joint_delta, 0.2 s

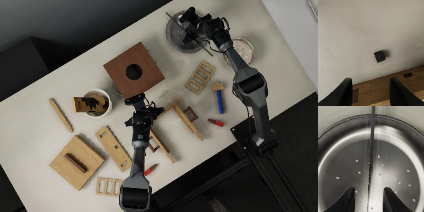R joints -3 138 -117 12 52 -25, 568 -302 69, 41 10 -91, 26 -96 1, 26. L joints -28 115 -87 -1 60 -26, 344 51 83, 10 -7 -99, -16 -99 5, 35. Camera 247 52 1331, 8 -5 -100, -52 -86 0

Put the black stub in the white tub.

R501495503493502507501 L490520461510511404499
